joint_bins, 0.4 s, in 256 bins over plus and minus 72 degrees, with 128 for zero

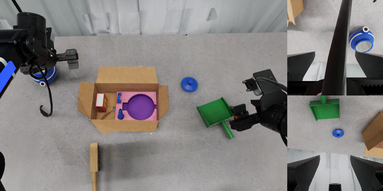R joints -21 63 51 -45 -17 -25, 282 -309 250, 57 10 -82, -16 99 1, 61. L joints -6 126 108 -48 -3 -6, 519 210 162, 36 0 -93, -2 100 0, 88. Camera 139 -20 740, 38 -6 -92, -12 -99 1

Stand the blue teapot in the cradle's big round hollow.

128 128 128 128 128 128 171 146 143 137 137 134 141 245
